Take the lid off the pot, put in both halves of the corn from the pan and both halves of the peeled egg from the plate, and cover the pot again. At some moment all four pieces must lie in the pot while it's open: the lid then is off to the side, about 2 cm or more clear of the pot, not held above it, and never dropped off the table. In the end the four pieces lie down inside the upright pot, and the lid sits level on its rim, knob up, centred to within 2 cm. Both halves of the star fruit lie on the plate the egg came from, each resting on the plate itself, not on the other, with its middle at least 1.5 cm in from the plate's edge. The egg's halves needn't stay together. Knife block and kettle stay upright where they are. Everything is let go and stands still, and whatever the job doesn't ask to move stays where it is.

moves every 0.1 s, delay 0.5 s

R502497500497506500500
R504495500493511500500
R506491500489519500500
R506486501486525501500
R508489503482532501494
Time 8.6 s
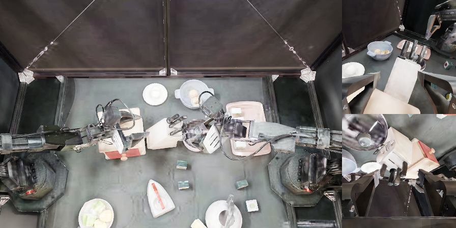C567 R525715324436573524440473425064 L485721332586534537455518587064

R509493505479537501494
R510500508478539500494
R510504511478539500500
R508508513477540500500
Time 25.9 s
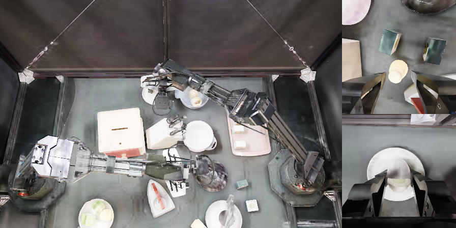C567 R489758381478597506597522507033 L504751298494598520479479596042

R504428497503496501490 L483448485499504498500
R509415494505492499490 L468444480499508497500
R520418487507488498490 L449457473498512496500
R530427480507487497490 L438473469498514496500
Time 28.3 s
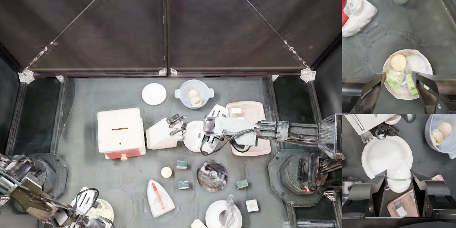C567 R536735331494596528535476590033 L446741263536593498544485588042

R503505500 L496514503503500504500
R503505500 L496513503503499504500
R503505500 L496513504503499504500
R503505500 L496513504503499504500
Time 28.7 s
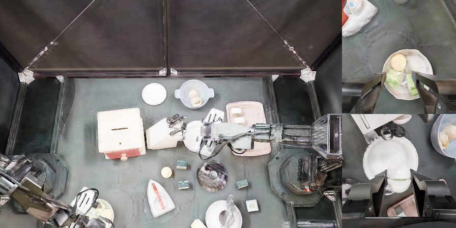C567 R535739330494596529532474591033 L446741263536593499544485589042

R503504500 L496513504503499504500
R503503500 L496513503503499504500
R503503500 L496513503503499504500
R503503500 L495513503503499505500
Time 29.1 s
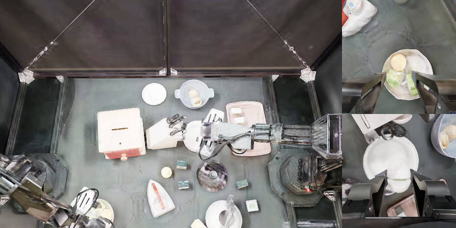C567 R535739330494596529532474591033 L446741263536593499544484588042

R503504500 L495514503503500505500
R503503500 L495514503503499505500
R503503500 L496514503503499504500
R503504500 L496513503503500504500
R503503500 L496513504503500504500
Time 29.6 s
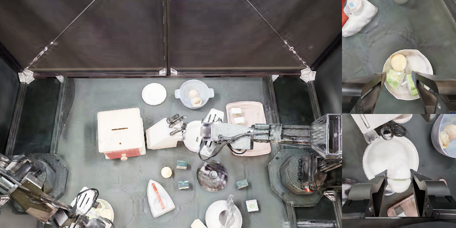C567 R535739330495596529532474591033 L446741263536593499544484588042

R503503500 L496513503503499504500
R507512503499501498490 L496513503503499504500
R510520507499502497490 L496513503503500504500
R509527508499501497490 L496513503502500504500
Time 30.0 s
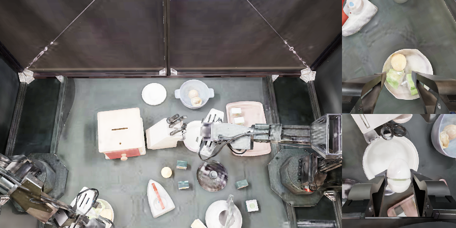C567 R535739330495596529532474591033 L446741264536593499544484589042

R508531510500501497490 L496513503502500504500
R506529509 L496513503503499504500
R505526508 L495513504503499504500
R504519507 L496513504503499504500
R503515506500502500490 L496513504503499505500
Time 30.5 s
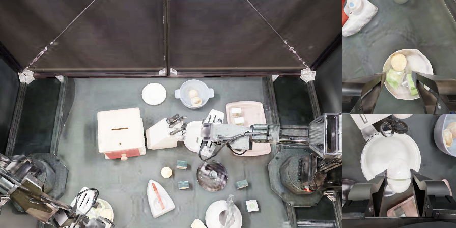C567 R536743331496596528531474591033 L446741263536593499544484588042

R503510504500502500514 L496513504503500505500
R505507503500501499512 L496513504503499505500
R505504503500501499510 L496512504503499504500
R505504503 L496513504503499504500
